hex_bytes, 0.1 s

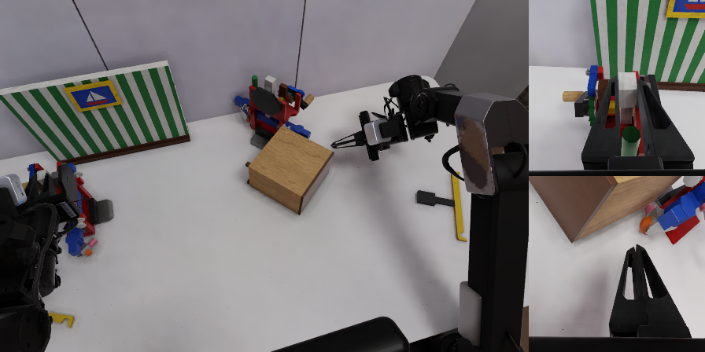R 159 611 457, -90 43 0, -24 -50 83, 0. L -373 492 295, -33 17 93, 94 0 33, 14. Camera 663, 0 85 52, 100 0 0

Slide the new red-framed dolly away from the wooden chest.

7F97F7809800800800FFF800800800800800800FFF
